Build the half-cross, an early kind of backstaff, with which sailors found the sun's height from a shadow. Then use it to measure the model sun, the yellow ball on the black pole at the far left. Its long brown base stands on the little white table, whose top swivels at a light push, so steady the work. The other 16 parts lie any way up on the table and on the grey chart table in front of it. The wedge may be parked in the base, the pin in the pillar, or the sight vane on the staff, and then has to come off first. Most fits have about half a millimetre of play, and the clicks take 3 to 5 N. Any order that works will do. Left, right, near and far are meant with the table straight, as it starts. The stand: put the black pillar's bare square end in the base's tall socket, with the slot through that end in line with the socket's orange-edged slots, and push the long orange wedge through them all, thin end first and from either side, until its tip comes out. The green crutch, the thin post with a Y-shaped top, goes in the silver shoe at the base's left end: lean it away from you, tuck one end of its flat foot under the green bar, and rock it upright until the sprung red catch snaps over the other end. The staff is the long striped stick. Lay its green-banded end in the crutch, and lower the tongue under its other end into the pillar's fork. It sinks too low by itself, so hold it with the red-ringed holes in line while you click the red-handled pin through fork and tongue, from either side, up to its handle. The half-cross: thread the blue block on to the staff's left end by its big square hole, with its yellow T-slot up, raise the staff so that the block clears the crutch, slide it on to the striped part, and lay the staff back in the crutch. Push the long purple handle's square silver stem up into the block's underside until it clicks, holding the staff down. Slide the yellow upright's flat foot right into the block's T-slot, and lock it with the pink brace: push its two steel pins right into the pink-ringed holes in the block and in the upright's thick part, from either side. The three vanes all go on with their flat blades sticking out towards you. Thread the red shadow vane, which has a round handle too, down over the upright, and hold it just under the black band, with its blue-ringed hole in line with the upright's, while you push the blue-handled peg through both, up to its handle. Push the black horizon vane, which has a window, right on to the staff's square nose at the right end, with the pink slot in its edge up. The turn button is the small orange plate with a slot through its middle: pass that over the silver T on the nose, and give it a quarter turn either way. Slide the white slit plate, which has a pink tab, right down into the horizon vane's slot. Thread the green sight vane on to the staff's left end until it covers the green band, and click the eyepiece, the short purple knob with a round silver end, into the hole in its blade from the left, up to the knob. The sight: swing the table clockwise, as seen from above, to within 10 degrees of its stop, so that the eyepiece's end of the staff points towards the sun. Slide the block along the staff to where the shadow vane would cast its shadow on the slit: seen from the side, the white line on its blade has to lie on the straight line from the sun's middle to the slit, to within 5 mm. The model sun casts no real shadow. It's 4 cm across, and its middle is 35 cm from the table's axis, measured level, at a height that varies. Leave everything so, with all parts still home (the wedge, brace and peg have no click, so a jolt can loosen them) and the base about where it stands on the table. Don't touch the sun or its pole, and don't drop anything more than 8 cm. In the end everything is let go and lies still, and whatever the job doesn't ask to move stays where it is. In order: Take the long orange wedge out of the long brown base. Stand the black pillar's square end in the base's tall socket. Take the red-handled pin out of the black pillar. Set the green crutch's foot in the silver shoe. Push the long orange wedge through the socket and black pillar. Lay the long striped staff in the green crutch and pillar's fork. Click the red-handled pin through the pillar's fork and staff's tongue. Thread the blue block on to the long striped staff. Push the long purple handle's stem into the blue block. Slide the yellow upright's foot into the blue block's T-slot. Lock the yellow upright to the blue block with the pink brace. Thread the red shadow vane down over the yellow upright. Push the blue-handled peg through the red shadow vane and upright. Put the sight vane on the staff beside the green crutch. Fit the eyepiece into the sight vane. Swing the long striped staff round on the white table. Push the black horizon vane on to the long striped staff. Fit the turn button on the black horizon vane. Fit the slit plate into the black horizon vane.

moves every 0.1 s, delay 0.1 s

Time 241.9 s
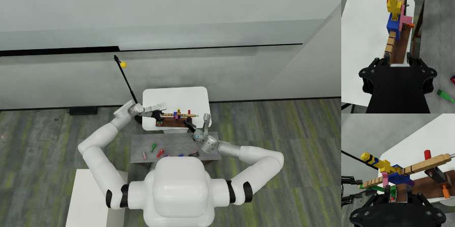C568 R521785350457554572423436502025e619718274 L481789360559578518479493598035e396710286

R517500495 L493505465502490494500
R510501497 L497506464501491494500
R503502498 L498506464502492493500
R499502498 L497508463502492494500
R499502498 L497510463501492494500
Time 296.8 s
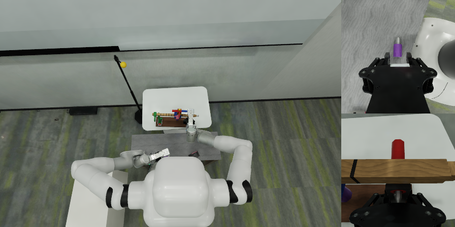C568 R529822368504571570400500505024e590733293 L481827294546587520462499592034e387722265

L506512502
L503508501
L503506501
L503506502
L503506502
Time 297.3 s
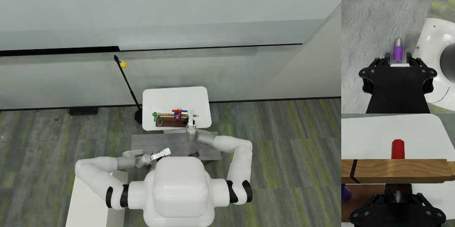C568 R529822368504571570400500505024e590733293 L483832295546586520461500592034e390725266

L503505501
L503505501
L503505501
L502504501
L501501500500499500467
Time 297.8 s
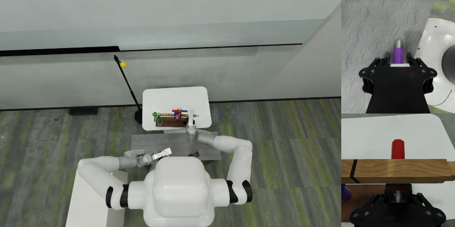C568 R529822368504571570400500505024e590733293 L484834296546586520461500592034e391727267

L501500500500499500467
L501500500500500500478
L501499500500500500482
L500499500500500500482
L500499500500500500482
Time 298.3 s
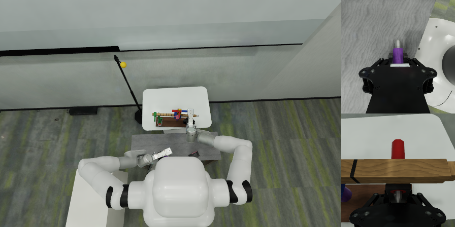C568 R529822368504571570400500505024e590733293 L484834296546587520460500592019e391726267

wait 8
L499485501502501500490
L499470502504502501490
L492463514509505501490
L485464523514508502490
L479474527512507502490
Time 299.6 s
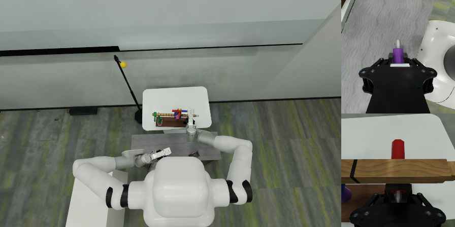C568 R529822368504571570400500505024e590733293 L480821301545585528466487593019e386720265

L481481524509506501490
L480485526508504502490
L480487525507504502490
L480488527507504501490
L477490529507503501490
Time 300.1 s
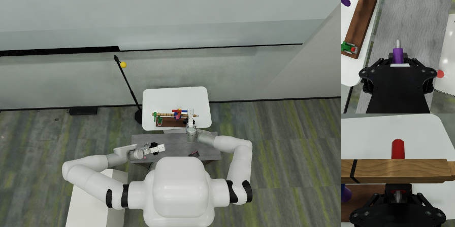C568 R529822368504571570400500505024e590733293 L470813314546581536475473593019e381711263

L478491530507503502490
L478491530507503502490
L479490531507503501490
L478491532507503502490
L478492533507503502490
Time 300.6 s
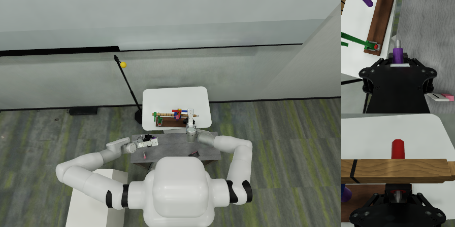C568 R529822368504571570400500505024e590733293 L460808328547578543482461590019e379707261

L479492532507503502490e499499497
L478492532507504502490e500501498
L480493531507504501490
L480495531507503502490
L483494533508504502490
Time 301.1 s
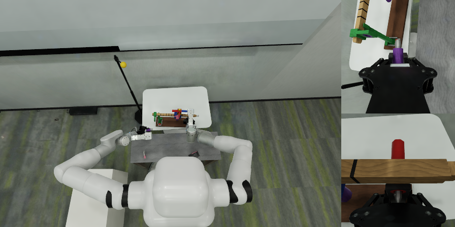C568 R529822368504571570400500505024e590733293 L450804344548573549489450586019e379706262

L485493535510505502490
L485494533509504502490
L490496520505502501490
L498497517508504502490
L504498518510506502490
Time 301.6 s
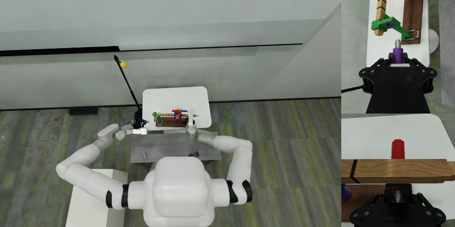C568 R529822368504571570400500505024e590733293 L445801357550567556497437578019e381707265

L504500516509505501490
L501502508505502501490
L504504500501501501490
L508503498501501501490
L510502498
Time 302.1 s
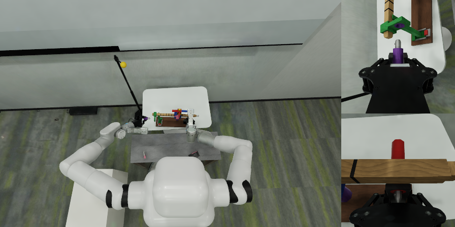C568 R529822368504571570400500505024e590733293 L447800362551562559502430571019e383709268

L510503497500501500490
L509503497501502500490
L509502497
L508503497
L505502498
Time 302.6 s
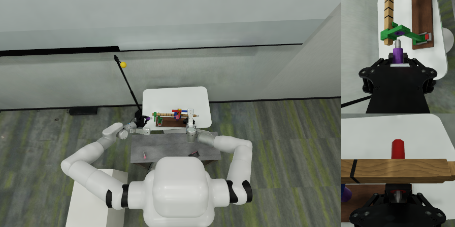C568 R529822368504571570400500505024e590733293 L451800362552561560503429570019e383710269

L503502498
L501502498
L501502498
L501502498
L501502498
L501502498
L501502498
L501502499
hold
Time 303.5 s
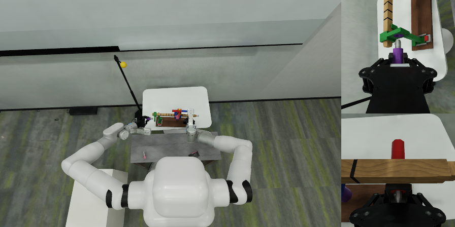C568 R529822368504571570400500505024e590733293 L452801361552561559503429571019e384710269

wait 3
L501500500
L504499500500500501490
L505499500
L506499500
L504499501
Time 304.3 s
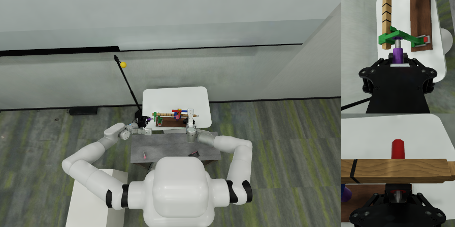C568 R529822368504571570400500505024e590733293 L453801361552562559503429571019e384710270

L504499500
L504499500
L505499501
L505499501
L506499501
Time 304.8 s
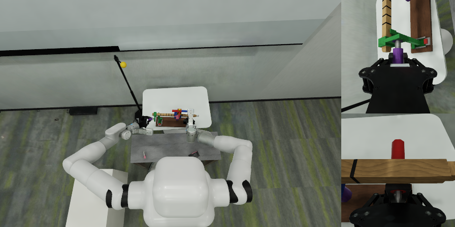C568 R529822368504571570400500505024e590733293 L455801361552562559504429571019e385710270

L507499500
L508499500
L506499500
L508498499
L507498499
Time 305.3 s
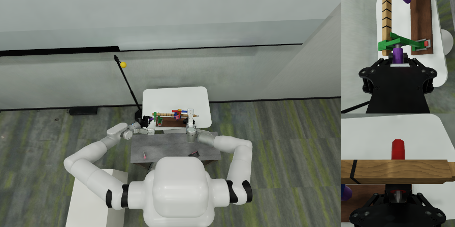C568 R529822368504571570400500505024e590733293 L457801361551562559504429571019e385711271

L507498499
L507498500
L504499500
L504499500
L503498500
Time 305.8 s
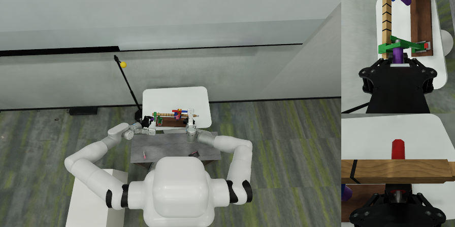C568 R529822368504571570400500505024e590733293 L459801361551562559504429571019e385711271

L503498499
L503498499
L503498499
L503499500
L503499500
L503499500
L503499500
L503499500
L501499500
L499500500
L499500500500500500515
L499500500500500500515
L499500500500500501513
L497500501
L497500501
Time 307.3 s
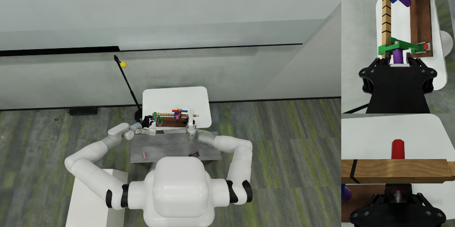C568 R529822368504571570400500505024e590733293 L459801361552562559504430571033e385711272

L497499502
L497499502
R499501499499500500514 L497499502
R499501499499500500514 L497499502
R500501499499500500512 L497499502
L497500501
L498500501
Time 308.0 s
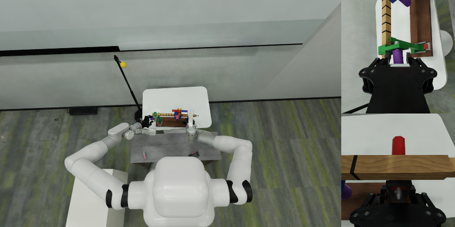C568 R528823368504572569400500505037e591733292 L459801361551562559504429571033e384710270

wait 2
R500487491 L491490491
R500475481502500500500 L483480482
R498472479501492500500 L482480480503506503500
R499478480499485498500 L488484482505513506500
R504478486498482497493 L487487481505515508500
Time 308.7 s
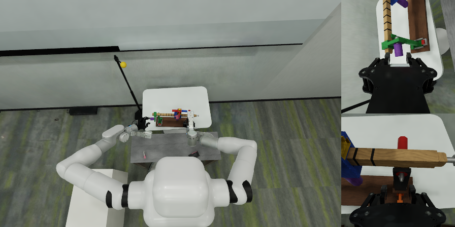C568 R527814359497572569400502494037e598728291 L453794354554563556514427567033e380705263

R503477489498482498493 L485486480505515508500
R504475494499483498495 L484487478505515508500
R503476495499482497500 L484487478505515508500
R503477498499482497500 L485488478505515507500
R503477500500483498500e518479492 L486489480505515507500
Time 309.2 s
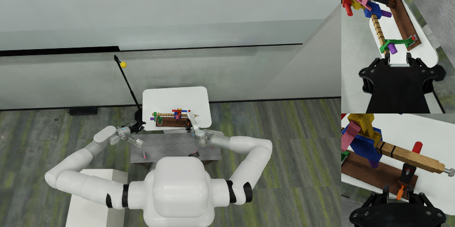C568 R527805353477576560408504460030e609716289 L445788343559566546543426552033e376698255

R503478503500483498500e515481493 L488490483505515508500
R502479504499483497500 L490490486506515508500
R502479508499483497500 L493492491506515507500
R502480509499483498500 L495494494505515507500
R504483512500483497500 L496497499503508504500
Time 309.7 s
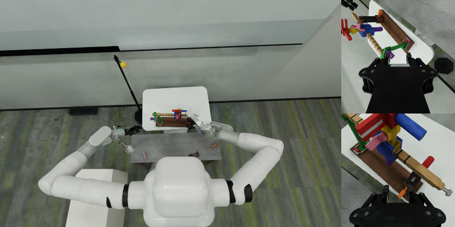C568 R526796352462580547427505432030e615707288 L441784335561571535565430529033e374695250

R503485514500483497500 L499498502
R501487514499483497500
R500488515499482497500
R498491517500482497500
R498494518500483497500
